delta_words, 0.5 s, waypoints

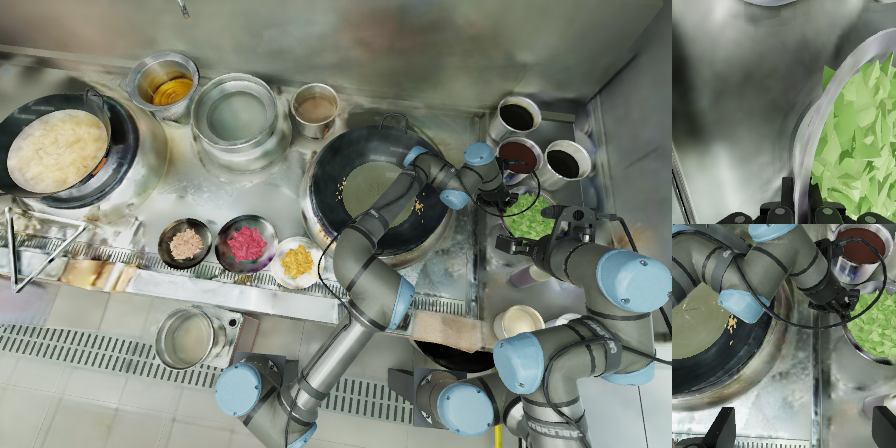R 409 725 228, 4 88 48, 100 0 -10, 88. L 573 1091 458, 57 80 -20, 76 -60 -26, 11. Camera 1207, 0 94 35, 100 0 0

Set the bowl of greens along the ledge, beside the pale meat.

R open 1 L left 22 up 84 near 13 close 11
